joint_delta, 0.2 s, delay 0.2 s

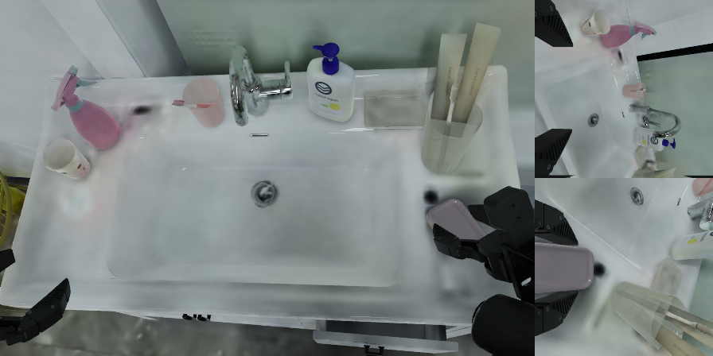R joints 10 -9 6 -142 54 79 75, 398 -209 39, 55 32 -77, 50 -87 -1, 68. L joints 37 25 80 -147 26 66 -72, 269 447 226, 75 -30 -59, -37 -93 1, 108. Camera 148 6 869, 37 15 -92, 5 -99 -14

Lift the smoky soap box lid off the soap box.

R430437565487647604650489
